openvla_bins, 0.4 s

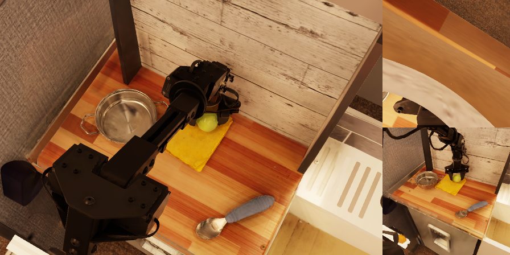R 25 -19 813, 0 30 95, 100 -1 1, 36. Camera 769, 0 -39 -92

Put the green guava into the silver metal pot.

116 121 106 129 128 128 0
